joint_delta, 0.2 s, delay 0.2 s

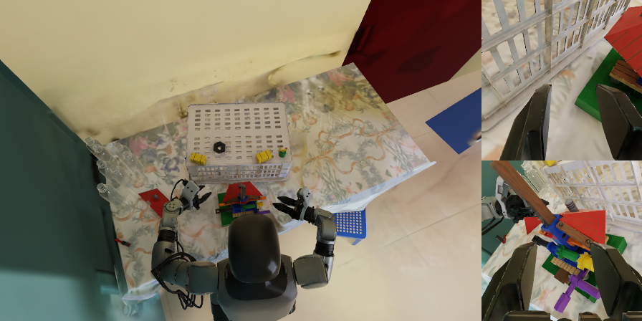R joints -14 -16 -25 -25 21 65 70, 250 -109 182, 49 84 -22, 62 -52 -59, 40. L joints -28 51 -17 17 -36 11 -45, 334 157 107, 56 -69 -45, -75 -66 7, 35. Camera -43 47 1163, 43 -3 -90, -6 -100 0

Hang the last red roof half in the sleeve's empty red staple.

R500500500500500500500499 L581505545437477512607499
